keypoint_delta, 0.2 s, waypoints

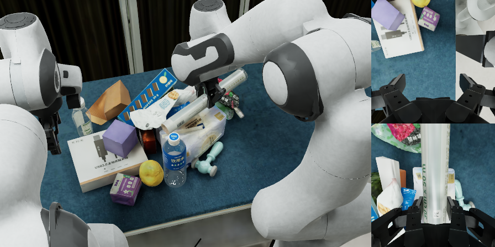R 57 981 885, 1 100 1, 66 0 -76, 35. L -300 852 649, 0 100 -3, 18 -3 -98, 85. Camera 1158, 0 78 63, 100 0 0

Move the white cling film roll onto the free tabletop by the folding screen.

R499496501520501471474501524
